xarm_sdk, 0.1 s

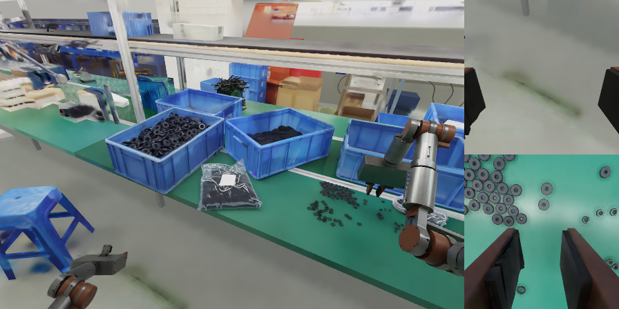R 764 -516 89, 18 -6 -98, -34 -94 0, 24. L 665 461 -161, 74 1 -67, 2 -100 0, 72. Base. Camera 144 2 633, 85 0 -53, 0 -100 0
right.set_servo_cartesian([764.0, -515.6, 89.2, -179.9, -11.0, -19.9])
right.set_gripper_position(282)
left.set_servo_cartesian([665.4, 461.5, -160.7, 179.9, -47.9, 1.1])
left.set_gripper_position(850)
base.move(0.0, 0.0, 0.0)

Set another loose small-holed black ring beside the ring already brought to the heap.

right.set_servo_cartesian([763.5, -515.0, 93.3, -179.8, -11.2, -20.0])
right.set_gripper_position(261)
left.set_servo_cartesian([665.6, 461.5, -160.5, 179.8, -48.0, 1.1])
base.move(-0.2, 0.0, 0.0)
